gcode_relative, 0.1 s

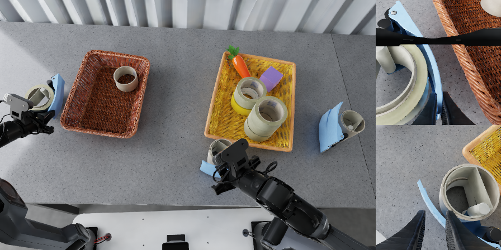R 178 -134 158, 48 32 -82, 55 -84 0, 20. L 401 414 66, 71 -36 -60, -43 -90 3, 5. Camera -2 -1 868, 40 -5 -92, -4 -100 4

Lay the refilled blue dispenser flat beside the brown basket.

T1 G91 G1 X0.1 Y0.2 Z0.5 A0.0 B0.0 C0.0 S19.1
T2 G91 G1 X-1.4 Y0.2 Z-4.2 A0.4 B0.5 C-0.2 S0.0
